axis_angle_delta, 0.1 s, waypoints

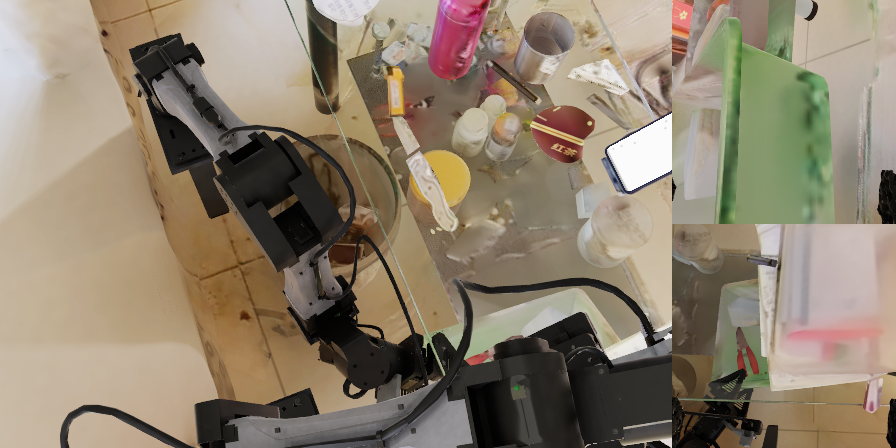R 277 -320 472, 49 2 -87, 1 -100 -1, 94. L 227 -223 41, 73 -53 -44, -54 -5 -84, 94. Camera 17 -329 1247, 12 31 -94, 94 -35 0

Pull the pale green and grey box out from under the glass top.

right position: 0.0 0.0 0.0
left position: -0.7 1.4 -1.7; rotation: 0.43 0.73 0.54 14.0
